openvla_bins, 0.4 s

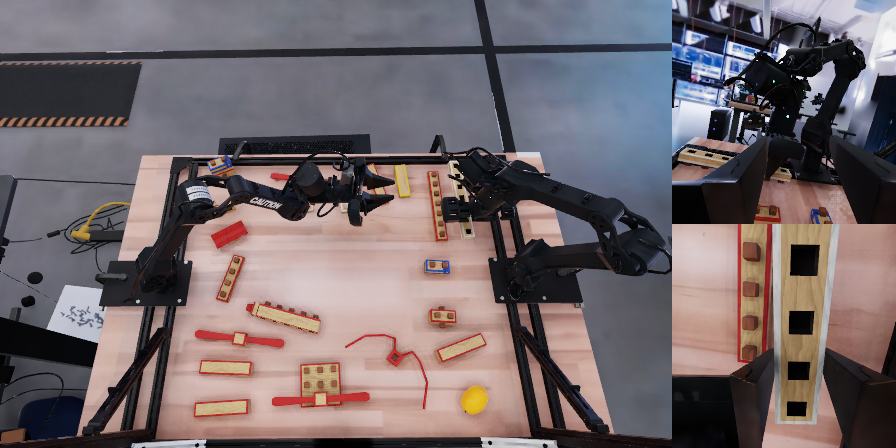R 344 -13 1050, -10 33 94, 99 -4 13, 31. L 126 -79 931, 98 -1 -21, -12 78 -62, 44. Camera 1024, 0 -42 -91

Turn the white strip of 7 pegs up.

112 124 116 156 83 111 0 128 128 128 128 128 128 140
